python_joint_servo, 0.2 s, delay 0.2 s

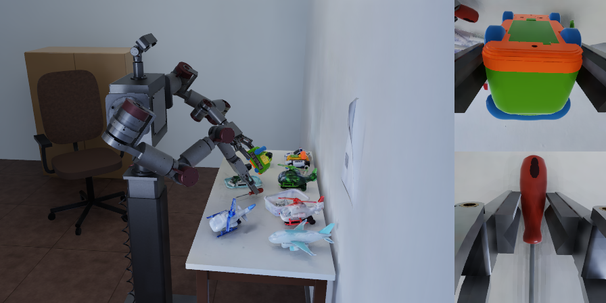R joints 145 -108 -107 -61 -1 85 11, 450 13 40, 47 24 -85, 51 -86 4, 20. L joints 38 61 -7 -129 -3 90 99, 435 169 151, 70 -35 -62, 45 89 0, 60. Camera 515 -1774 879, -10 93 -34, 99 11 0
right.servo_j([2.528, -1.890, -1.870, -1.072, -0.020, 1.475, 0.194])
right.gripper.move(0.020)
left.servo_j([0.671, 1.068, -0.129, -2.258, -0.061, 1.563, 1.729])
left.gripper.move(0.060)

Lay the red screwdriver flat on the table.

right.servo_j([2.559, -1.869, -1.950, -0.971, 0.039, 1.397, 0.253])
right.gripper.move(0.000)
left.servo_j([0.673, 1.068, -0.130, -2.254, -0.062, 1.566, 1.724])
left.gripper.move(0.049)
